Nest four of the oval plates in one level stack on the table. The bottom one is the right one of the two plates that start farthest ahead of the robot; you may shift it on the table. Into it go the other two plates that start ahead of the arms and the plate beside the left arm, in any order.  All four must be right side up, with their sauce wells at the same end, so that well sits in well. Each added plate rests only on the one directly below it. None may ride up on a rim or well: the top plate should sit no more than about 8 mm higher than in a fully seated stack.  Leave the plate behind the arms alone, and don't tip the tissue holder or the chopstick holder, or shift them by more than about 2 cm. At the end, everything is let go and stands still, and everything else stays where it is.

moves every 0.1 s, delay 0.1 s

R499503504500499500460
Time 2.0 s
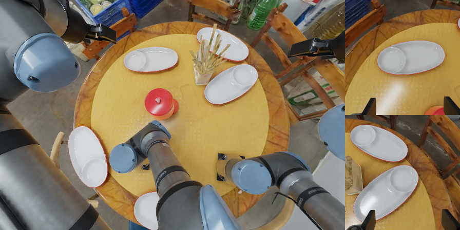C576 R589587316506589546599499489087 L434586334507588547599498490087

R498505508500498500460
R495517518500493499460
R493528527500489498490
R489546539501481495460
R487560548502475494466
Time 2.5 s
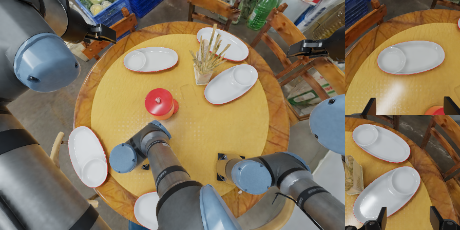C576 R588591321504589546600498496047 L434586334507588547599498490087

R485575556504469491479
R483585561505465490480
R483592564507462488490
R483596565509459486500
R483598564514457484500
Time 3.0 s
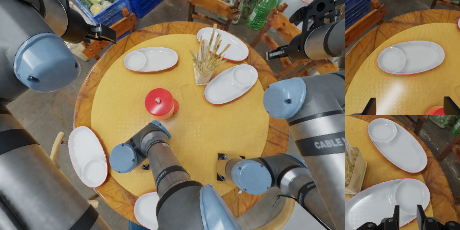C576 R582615339495586550595488530027 L434586334507588547599498490087

R483598564518455482500
R482595561523454481500
R482591558527454481500
R480587556528455484500
R479585555528456487500
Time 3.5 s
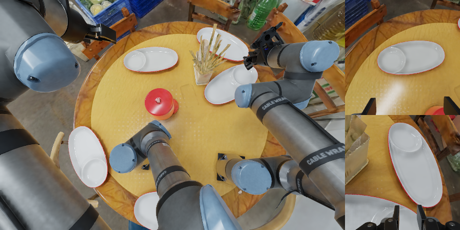C576 R575646361481574565564459566027 L434586334507588547599498490087

R479575549523463491500
R480567544518469494500
R484550536512479496500
R488537527507486498500
R492524518504492499500
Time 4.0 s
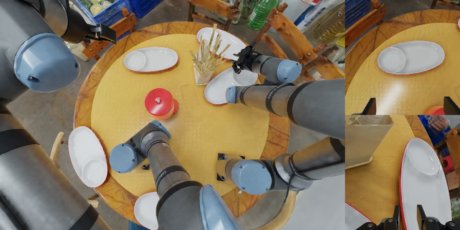C576 R570663372465564569541444572027 L434586334507588547599498490087

R496514511502496500500
R498507506
R499503504
R500501502
hold
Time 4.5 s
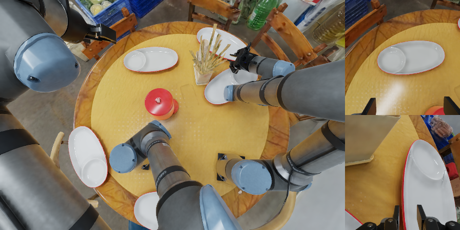C576 R568667375463563568538443573027 L434586334507588547599498490087

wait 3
R497502502
R493504504
R483509511501501502500
R475514518502502503500
R469521526503502504500
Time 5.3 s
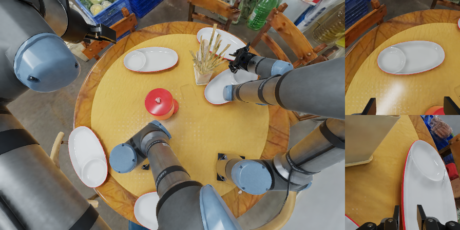C576 R566668377463562569539443572027 L434586334507588547599498490087

R466526533503503504500
R470528534502502503500
R474527533502501502500
R480524528
R484520523
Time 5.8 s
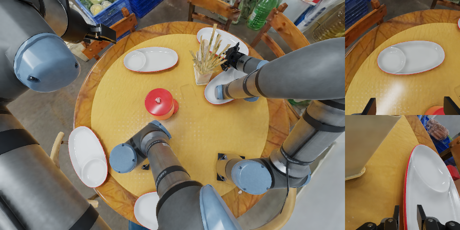C576 R558676386462559571542442570027 L434586334507588547599498490087

R488516518
R491512514
R494508510500500500473
R496505506499500500473
R497503503499500500473
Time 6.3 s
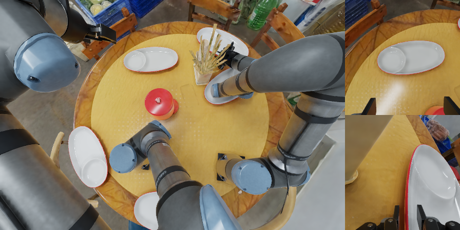C576 R555680391462559572542442570027 L434586334507588547599498490087

R498502501
R499502500499500500485
hold
hold
hold
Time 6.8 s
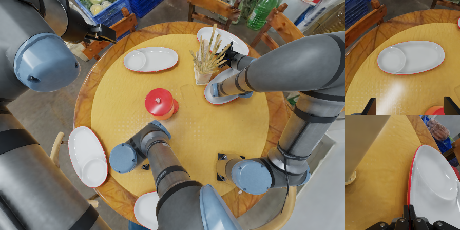C576 R554680391462559571542442570004 L434586334507588547599498490087

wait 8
R500497500
R500492500
R501488500500495500496
R501484501501490500496
R499484501501485500496
R497485501502482501496
R493489499501480501496
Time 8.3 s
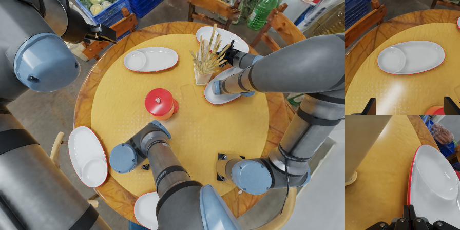C576 R554677391456560567536443574004 L434586334507588547599498490087

R491491498501480501496
R488494497501480500496
R487495496501481500496
R486498495502482500496
R485501494502484500496
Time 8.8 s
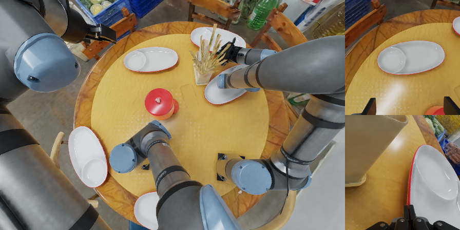C576 R551676390443559557520443579004 L434586334507588547599498490087

R487505495501487500496
R489510495501490500496
R493512497500494500496
R496513498500496500496
R498509499500498501523
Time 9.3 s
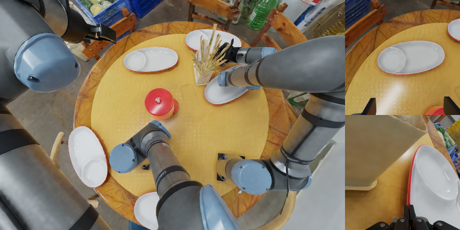C576 R547678389437559551511442581004 L434586334507588547599498490087

R500506499501499501523
R500503500501500500523
R501501500501500500523
R501500500500500500512
hold
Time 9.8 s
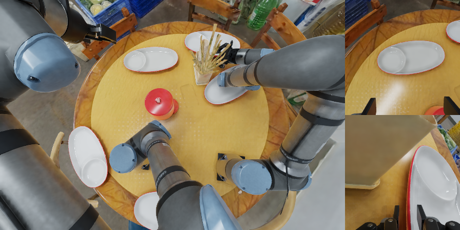C576 R547680389436558550511442581027 L434586334507588547599498490087

hold
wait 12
R503498497
R506495495
R512489490
R518484485
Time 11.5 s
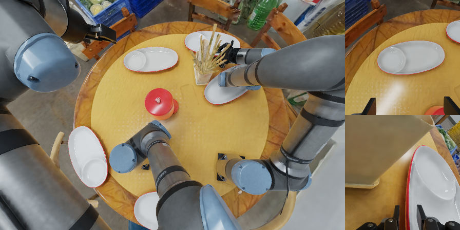C576 R548679388436558550511442581027 L434586334507588547599498490087

R529478486498499500500
R539474487496498500500
R557472491491497499500
R573470494487495499500
R590470498479495498500
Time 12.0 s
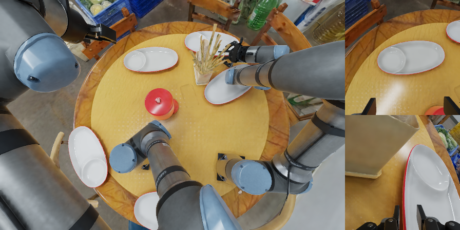C576 R560672385436561546509446583027 L434586334507588547599498490087

R602471499473495497500
R606476498464498496500
R607480496456500495500
R595487493449502495500
R584492490443504494500
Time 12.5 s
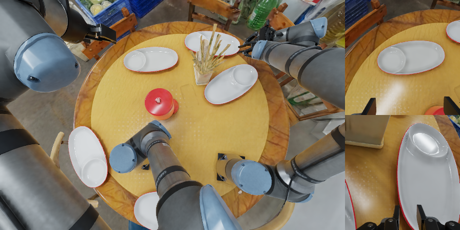C576 R588665387437574524505472596027 L434586334507588547599498490087

R565497487438505494500
R550500485434505494500
R534500484436503494500
R521500485439500494500
R511501486448497495500
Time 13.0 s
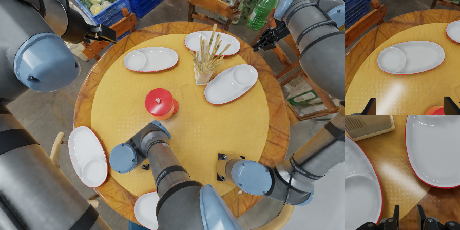C576 R604665385443579480509530595027 L434586334507588547599498490087

R504503487457494495500
R499506487470494497500
R496509488480495498500
R496509491488496499500
R496507494493498499500
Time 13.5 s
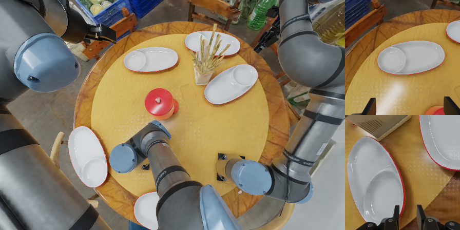C576 R605666381448569450507562578027 L434586334507588547599498490087

R498506496496499499500
R498504498
R499504498
R499503499
R499503499
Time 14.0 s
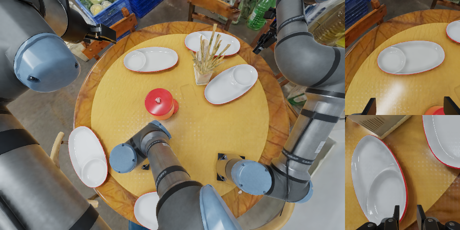C576 R604667381449568448507564577027 L434586334507588547599498490087

R500502499
hold
hold
hold
hold
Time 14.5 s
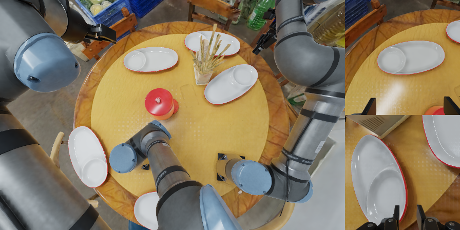C576 R604667380449568447507564576027 L434586334507588547599498490087

R498503497
R496507495
R489516487
R483522481
R478526478
R476528476
R478525479
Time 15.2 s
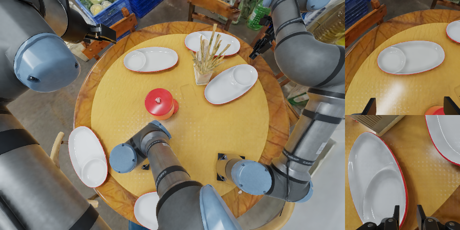C576 R600674375449568447506565576027 L434586334507588547599498490087

R481521482
R485516486
R488512489
R491507494501500501473
R494504497501500501473
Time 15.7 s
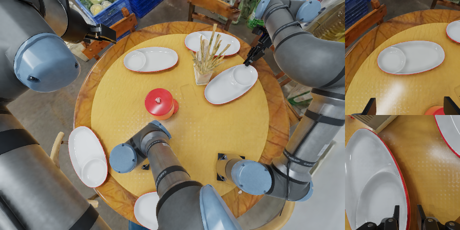C576 R595681370449568447506565576027 L434586334507588547599498490087

R497501499501500500473
R498499500
R499498501501500500486
R499497501501500500495
R500497501501500500495
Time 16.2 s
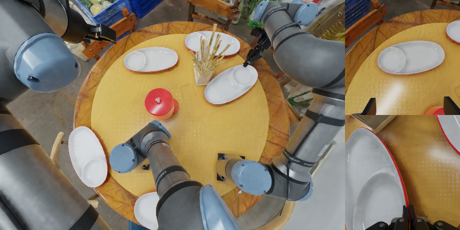C576 R595681370449568447506564576005 L434586334507588547599498490087

R500498501501500500495
hold
hold
hold
hold
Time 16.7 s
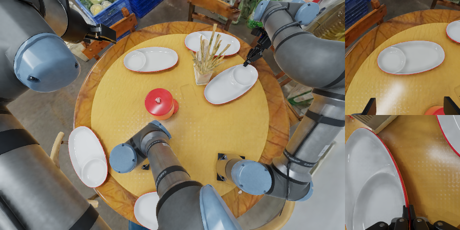C576 R595681370449568448506563577005 L434586334507588547599498490087

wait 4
R500495500
R500490500
R501480495500492500495
R502472492500485500495
R504464485500473500495
R505460480500463500495
R507456476500454500495
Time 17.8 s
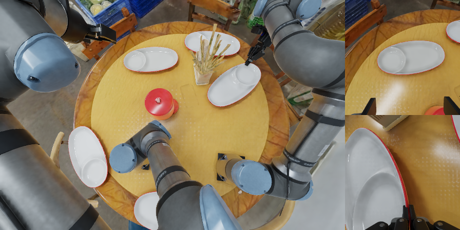C576 R595674367457568441495564577005 L434586334507588547599498490087

R508453474500448500495
R509452474500444500495
R510451475500442500495
R510450478500441500495
R510450480500441500495
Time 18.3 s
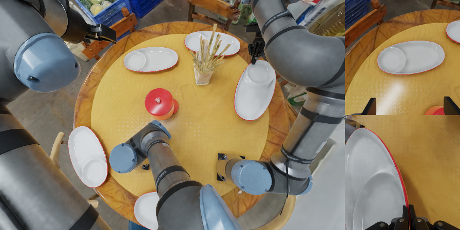C576 R598660359495568427455563563005 L434586334507588547599498490087

R508449487500442500495
R507449493500444500495
R502452505500450500495
R497455515500456500495
R484463533500466500495
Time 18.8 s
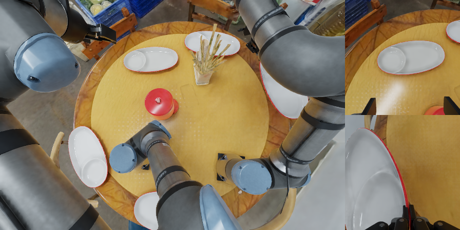C576 R600646357535568436428563528005 L434586334507588547599498490087

R473470548500474500495
R455482562500483499495
R442494573500489499495
R428507575499492499495
R419517574499492500495
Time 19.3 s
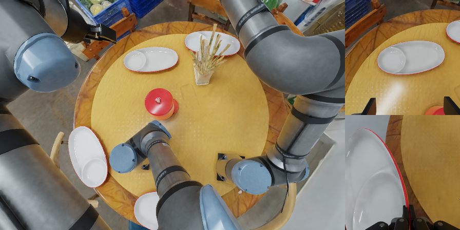C576 R588639373548568445423563511005 L434586334507588547599498490087

R410525568499489500495
R405530562500485500495
R401533554500478500495
R398535548500472500495
R395537541500464500495
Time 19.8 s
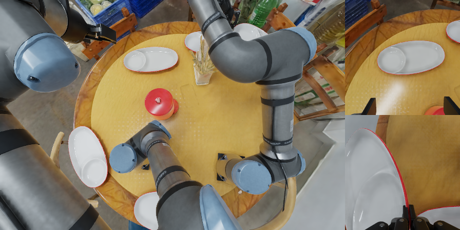C576 R560647392556568453422563499005 L434586334507588547599498490087

R392538535500457500495
R395537528500453500495
R398536522500450499495
R411529515500454499495
R423523511501458499495
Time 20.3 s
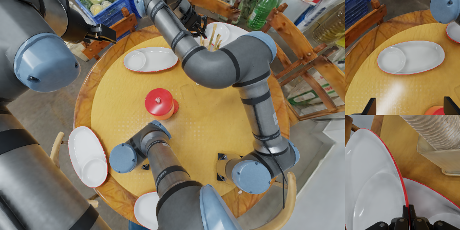C576 R529658401571568483431563464005 L434586334507588547599498490087

R441517507500468500495
R456513505500477500495
R472508503500486500495
R484504502501492500495
R491501501501496500495
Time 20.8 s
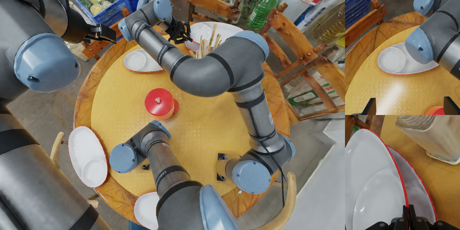C576 R514663403573568503443563447005 L434586334507588547599498490087

R496500501
R498499501
hold
hold
hold
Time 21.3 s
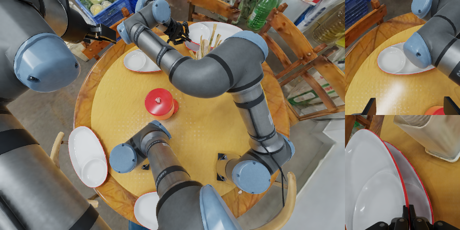C576 R513663403573568505444563446005 L434586334507588547599498490087

R498502502
R496505503499501500495
R496513503498501500495
R496521503497502500495
R497526501498502500495
R499528501
R500526500
R500523500
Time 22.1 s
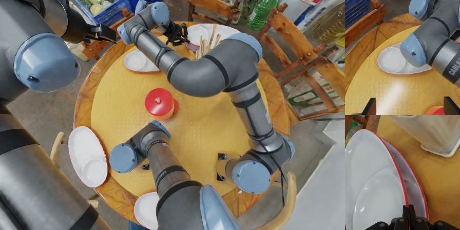C576 R511668404573568503444563446005 L434586334507588547599498490087

R501520500
R501518499
R501513499499500500522
R501510499499500500522
R501507499499500500522
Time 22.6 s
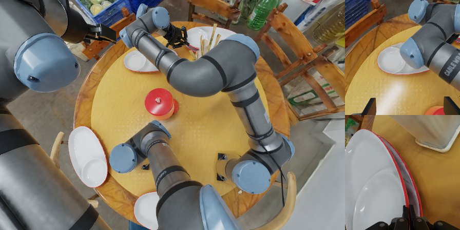C576 R511673404573568503443562446005 L434586334507588547599498490087

R501506499499500500522
R501505499499501500512
R501504499
R501503500
hold
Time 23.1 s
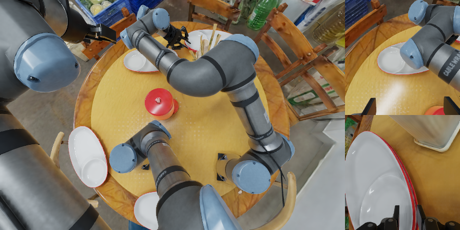C576 R512674404573568502443562446027 L434586334507588547599498490087

hold
hold
hold
hold
hold
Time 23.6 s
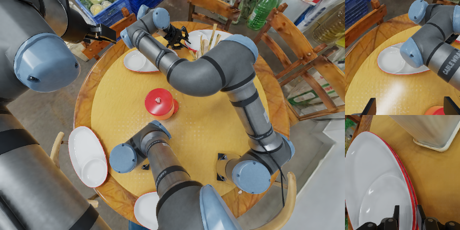C576 R512674404573568501443562446027 L434586334507588547599498490087

hold
R496496500 L500500500500500500460
R492492499 L500500500500500500460
R485484499 L500500500500500500460
R479477498
R485466489499505502500 L500500500500500500460
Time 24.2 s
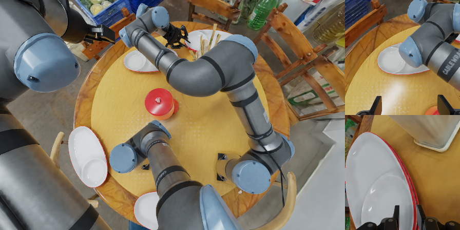C576 R510672404573568501443562446027 L434586334507588547599498490059

R492455480497511503500 L500500500500500500468
R499441462495522507500 L500500500500500500480
R503428448494531510500 L500500500500500500479
R501416436494540514500 L500500500500500500489
R496409428494547516500
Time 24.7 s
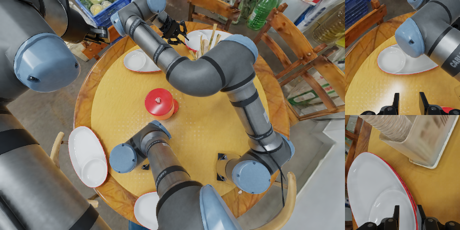C576 R508653392565573481427554459027 L434586334507588547599498490027

R491408425496552517500
R488408425497555517500
R488413429499557516500
R490418434500559516500
R494425439502560514500
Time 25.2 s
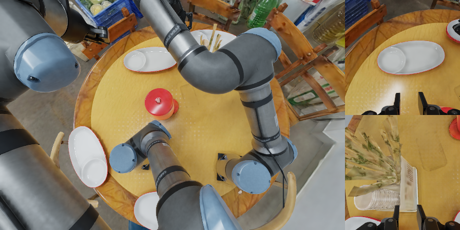C576 R506630372535581453409540501027 L434586334507588547599498490027

R499431443503560513500
R505438448505560512500 L498500495
R510443450506560511500 L496501490
R516450453507560509500 L488504477500502497500
R521455455507561508500 L479508466499503494500
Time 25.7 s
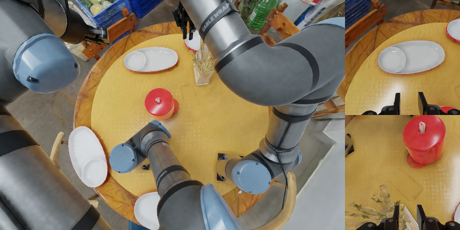C576 R507610356492585449423528558027 L434586333507588547599498489027

R527460458507561507500 L461513454498503488500
R532464460507561506500 L446517445497503482500
R538468462508561504500 L436522434498498478500
R543471463508561503500 L431524425499492476500
R548474465508561502500 L434529415500484476500
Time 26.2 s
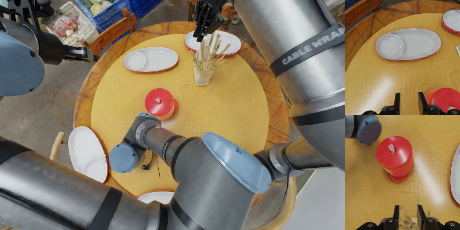C576 R516599345460588472473518595027 L419592316522587544598482488027

R552477466507561501500 L439533408501479477500
R557480467507561500500 L448537403502473479500
R561483468507561499500 L455542399503470481500
R566486469506561499500 L463546397504467483500
R569488470506561498500 L469549396504465485500
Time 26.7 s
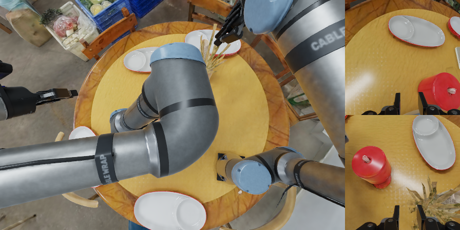C576 R533592335454589508535510593027 L401603287528581551591460513027

R574490471505562498500 L475552395505464487500
R578491471505562497500 L479554395505463488500
R583493471504562497500 L483556395505462490500
R587494471504562496500 L485558395506462491500
R591495470503560496500 L488561395506461492500
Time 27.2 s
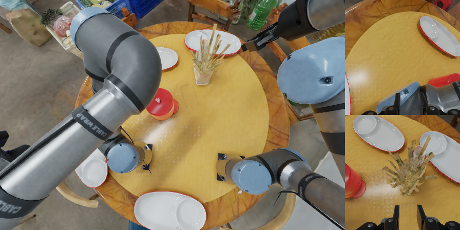C576 R556589327473589537585504553027 L394619255516575564574448543027

R593496470502558496500 L491562395506461493500
R586496470501551497540 L493564396506460493500
R579496472501545497540 L495566396506460494500
R561495476501533498540 L497568397506460495500
R546494480500523498540 L498569398506460496500
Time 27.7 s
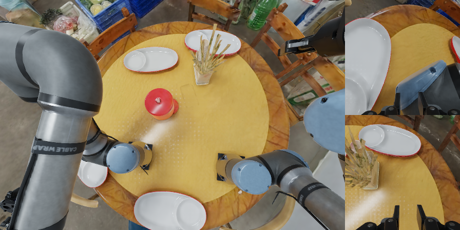C576 R582588319499589546600500501039 L391638223493571570547440565027

R529496486500513499540 L499569401506461497500
R517497491500507499534 L500569405506461498500
R509497495500504500521 L500564418505466498500
R505498497500502500521 L500559430504470499500
R502499498500501500510 L499548450503477499500
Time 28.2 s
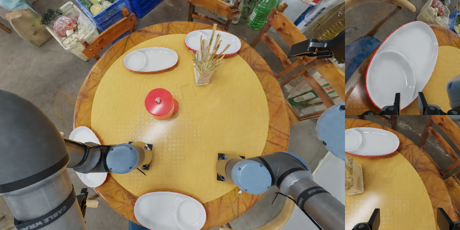C576 R589587316505589546599499490086 L391658195468567567518435574027

L498538466502483499500
L498525480502489500500
L498515490501494500500
L499508495501497500500
L499504498
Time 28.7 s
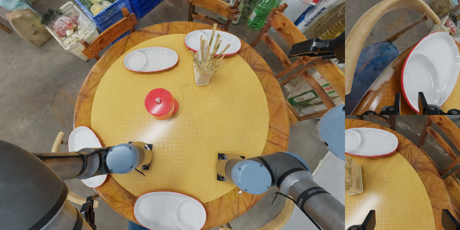C576 R589587316506589546599499489087 L390667187459566563508434575027

L500502499
hold
hold
L497504503
L494507505
L488517513
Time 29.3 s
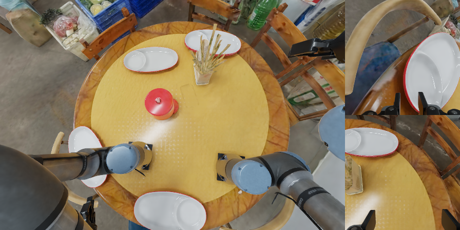C576 R589587316506589546599499489087 L390668187459566563507434575027

L481525519
L479529524
L479531527
L482527525
L484524523
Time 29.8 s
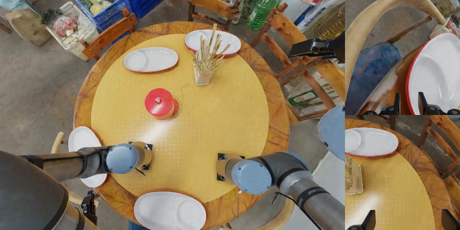C576 R589587316506589546599499489087 L384675192459566563507434574027

L488519519
L490515515
L493510511500500500473
L496506507500500500473
L498503504500500500473
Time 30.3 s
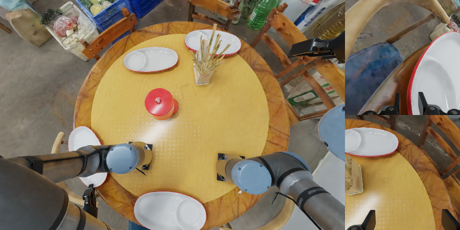C576 R589587316506589546599499489087 L381680197458566563507434574027

L499501502
L499500501500500500485
L499500501500500500495
L499500501500500500495
L500500501500500500495
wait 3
